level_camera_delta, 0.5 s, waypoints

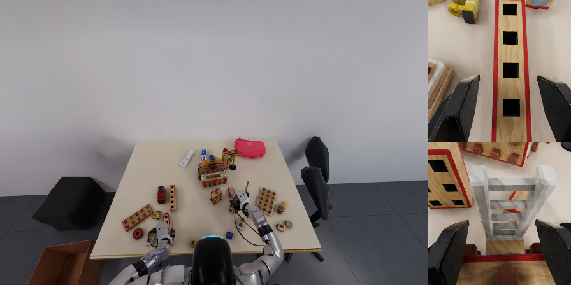R 127 934 451, -48 52 71, 83 1 55, 58. L -242 956 279, -19 70 69, 96 -1 28, 51. Camera 1004, 0 72 70, 100 -1 0

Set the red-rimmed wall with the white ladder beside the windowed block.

R501487506503499501496 L500500500500500499501
